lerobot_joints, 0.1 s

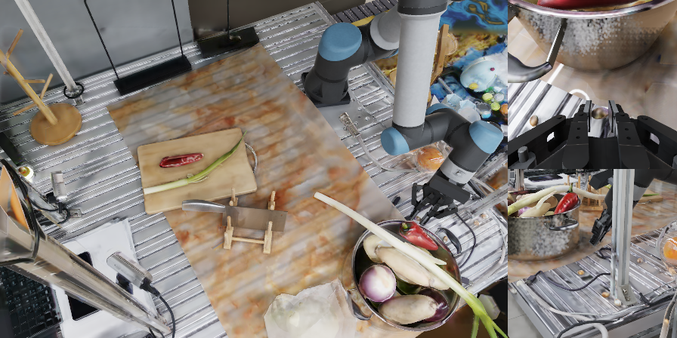R joints -169 -65 127 -170 -114 50, 514 134 62, 36 -34 -87, -68 -73 0, 20. Camera 787 -430 1036, -45 11 -89, 17 98 4
{"j1.pos": -169.2, "j2.pos": -65.3, "j3.pos": 127.1, "j4.pos": -170.5, "j5.pos": -113.7, "j6.pos": 49.6, "grip.pos": 23}

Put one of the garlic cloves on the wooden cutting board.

{"j1.pos": -170.7, "j2.pos": -70.2, "j3.pos": 130.1, "j4.pos": -169.2, "j5.pos": -113.2, "j6.pos": 48.0, "grip.pos": 0}
